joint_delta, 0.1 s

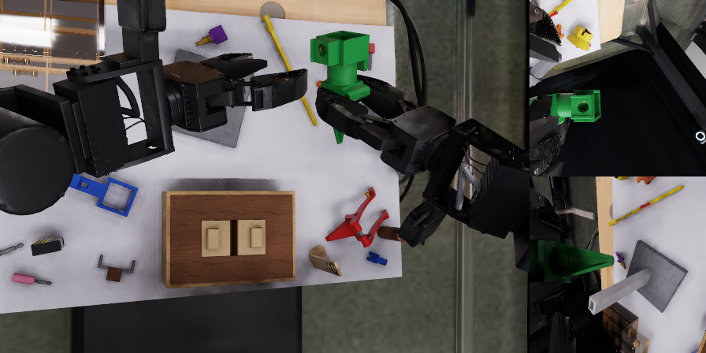R joints 33 -120 -32 -140 41 -3 31, 433 -94 275, 57 43 -70, -34 90 28, 40. L joints 60 123 46 -124 146 1 -11, 448 -5 303, 35 -89 -30, -38 -43 82, 62. Camera 292 202 876, 4 -30 -95, -1 -95 30

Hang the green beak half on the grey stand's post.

R500500500500500500500460 L508528516512530492499499
